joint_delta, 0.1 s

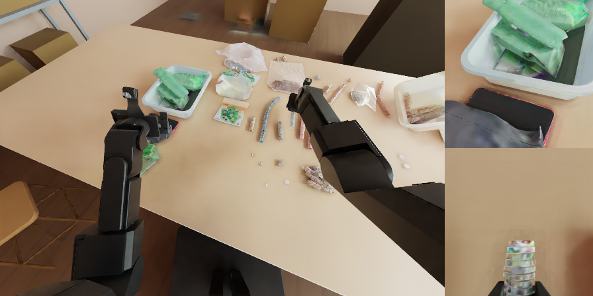R joints -41 14 15 -46 -24 -20 56, 734 -321 43, 46 -13 -88, -33 -94 -3, 18. L joints 1 -10 2 114 3 1 -51, 561 265 196, 91 8 -41, 4 -99 -12, 99. Torso joints 60. Base. Camera 218 25 562, 50 0 -86, -1 -100 0

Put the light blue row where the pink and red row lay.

R503504502458512474530486 B500500500
